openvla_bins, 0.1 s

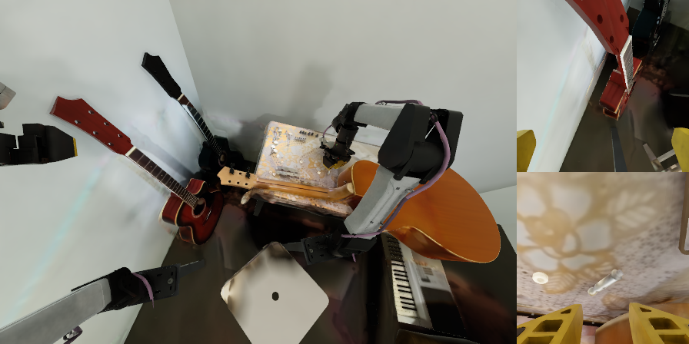R 330 -22 644, 1 74 67, 96 -20 21, 31. L -416 -38 271, -17 1 99, 98 -11 17, 94. Camera 567, 9 -46 -88

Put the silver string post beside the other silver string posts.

128 129 129 129 128 128 88 128 128 128 128 128 128 255
